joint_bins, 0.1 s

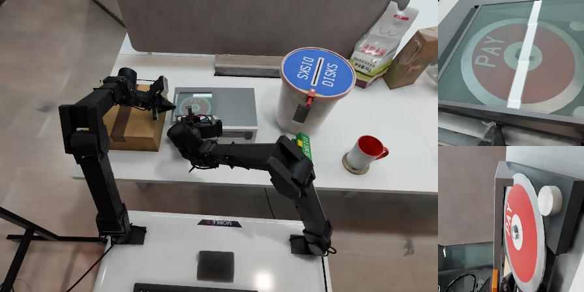R joints 64 121 84 11 56 111, 376 109 167, 96 7 -26, -26 -2 -96, 4. L joints 3 115 89 -45 56 71, 443 194 132, 22 -83 -52, -97 -26 -1, 0. Camera -186 -9 864, 54 3 -84, 6 -100 1

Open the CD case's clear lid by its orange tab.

127 127 133 117 126 132 0 128 128 128 128 128 128 0
